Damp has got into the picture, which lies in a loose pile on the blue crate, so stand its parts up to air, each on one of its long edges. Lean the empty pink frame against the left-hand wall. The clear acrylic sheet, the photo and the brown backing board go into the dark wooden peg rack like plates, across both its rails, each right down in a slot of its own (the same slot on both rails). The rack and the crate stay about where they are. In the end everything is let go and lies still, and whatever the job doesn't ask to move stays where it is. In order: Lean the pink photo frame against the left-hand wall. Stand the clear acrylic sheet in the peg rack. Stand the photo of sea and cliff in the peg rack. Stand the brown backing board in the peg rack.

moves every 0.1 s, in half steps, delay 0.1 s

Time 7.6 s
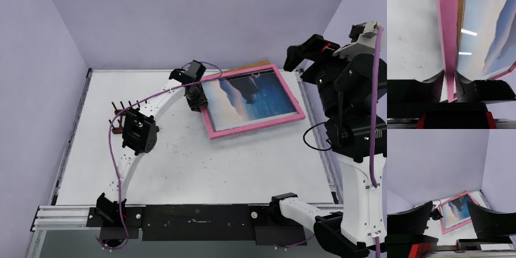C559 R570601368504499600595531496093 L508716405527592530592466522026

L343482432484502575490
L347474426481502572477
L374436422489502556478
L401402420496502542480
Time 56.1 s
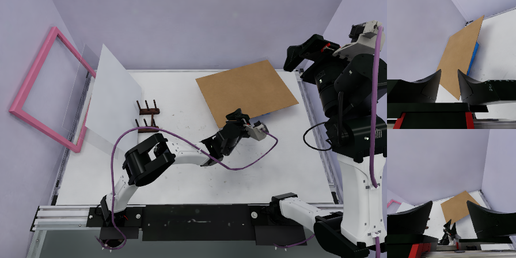C559 R570601368504499600595531496093 L552695382561504579549577459044

L517496505514498499500
L500488510509496498500
L500490510506496498500
L499500508
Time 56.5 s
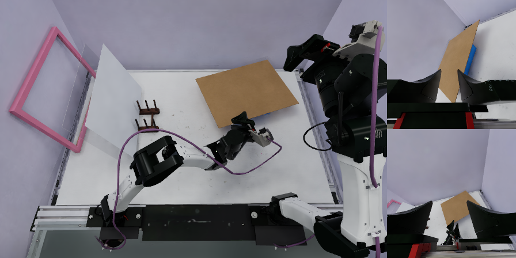C559 R570601368504499600595531496093 L554694381561500579549579462044

L499502508
L499506508
L499510506
L500514503
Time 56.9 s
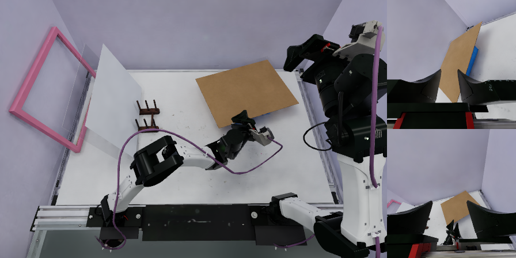C559 R570601368504499600595531496093 L554693382560498580550579464044

L500512500
L500506500
hold
hold
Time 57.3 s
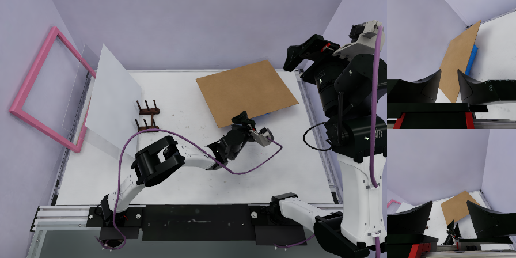C559 R570601368504499600595531496093 L554695382560499580550579464044

hold
L508518504506500511500
L516534507515500521500
L527554511524500532500
L530568514530500540500
L531568516534500545500
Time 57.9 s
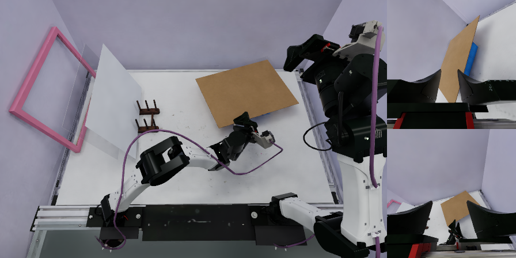C559 R570601368504499600595531496093 L557702384560500580539587471044

L533560515537500545500
L534548513538500544500
L536544512540502542500
L535540523537502542500
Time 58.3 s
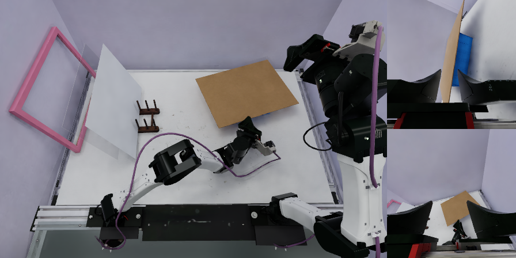C559 R570601368504499600595531496093 L562714387560501580518597485044

L531534532534502539500
L524522532528502531500
L517506533518502522500
L508496538509502514500
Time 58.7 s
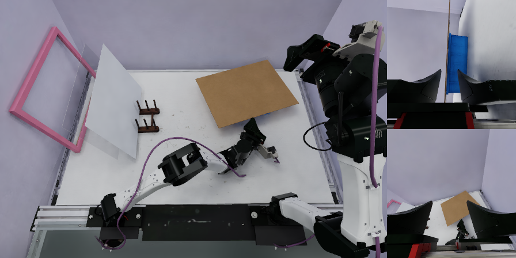C559 R570601368504499600595531496093 L567719390560499580503600499044

L506492539505504509500
L505496535502504506500
L506508526501506507500
L508518519498506510500
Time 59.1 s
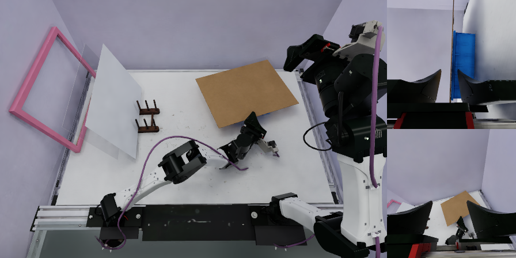C559 R570601368504499600595531496093 L566715397559496581503600503044

L510520515496506508500
L510516515496506508500
L508512516497506505500
L506512513497506505500
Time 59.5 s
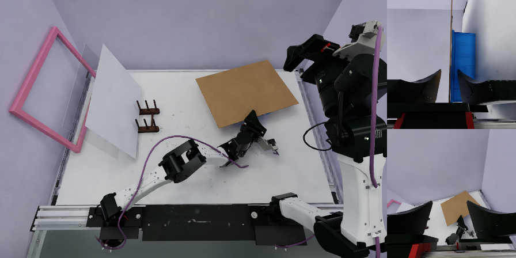C559 R570601368504499600595531496093 L567716399559497580502600502044

L505514509497504505500
L504514505497504505500
L507514502497504505500
L506514501498506504500
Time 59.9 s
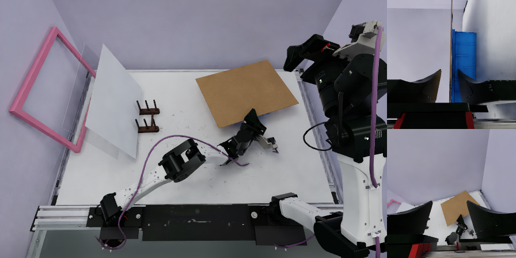C559 R570601368504499600595531496093 L567716400559498581501600502044

L506514501498504504500
L504512502
L501510502
L501504502
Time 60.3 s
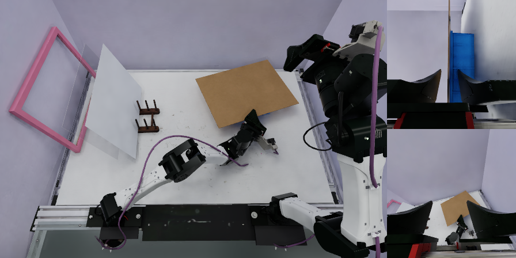C559 R570601368504499600595531496093 L568718400561499580499600501044

hold
L498496501
L498496501
L500496500
L500496500
L500496500
L500496500
hold
L500496500
L500496500500500500460
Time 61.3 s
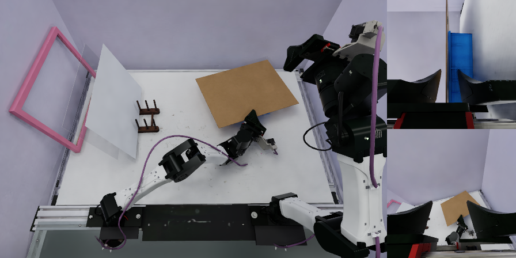C559 R570601368504499600595531496093 L568718400561500579499600501044

L500496500500500500460
L500496500500500500470
L499508498
L499506498
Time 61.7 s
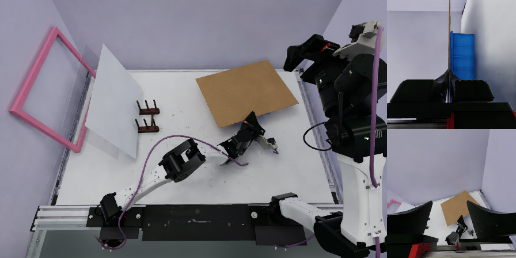C559 R570601368504499600595531496093 L568717400561498579500600502003

L497506500
L490498498492500506498
L486488496486500511498
L473458486469498510498
L465426479455496505498
L450384476445490493498
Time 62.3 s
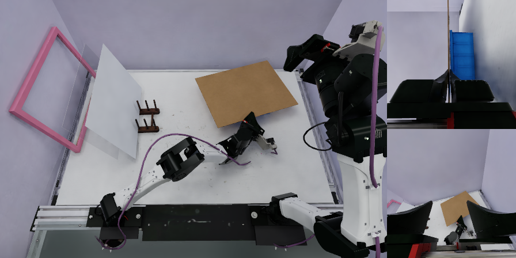C559 R570601368504499600595531496093 L566714398561508579496600493003

L439352475441486481498
L419336483444480473498
L404328490451474468498
L390320502460470463498
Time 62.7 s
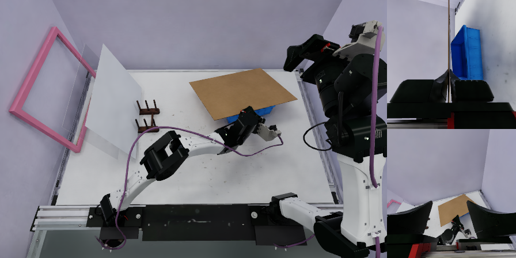C559 R570601368504499600595531496093 L557697395557527577503594465003

L381308509469468458498
L376294513476466452498
L376276513484466449498
L374268510490466444498
